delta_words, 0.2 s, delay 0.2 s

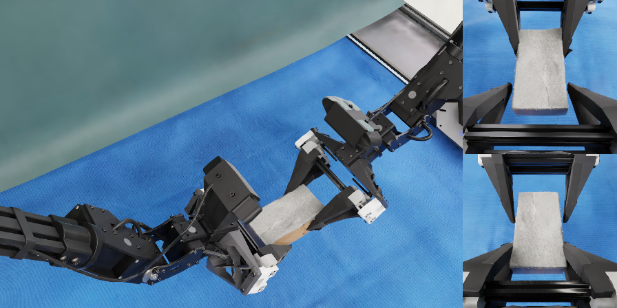R 97 639 406, -73 50 -47, -54 0 84, 46. L 53 644 378, 73 50 46, 54 0 -84, 68. Camera 741, 0 78 62, 100 0 0

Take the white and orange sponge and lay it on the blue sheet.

R right 19 down 56 near 9 ccw 2 tipright 1 close 12 L left 39 up 30 near 25 tipaway 0 open 1
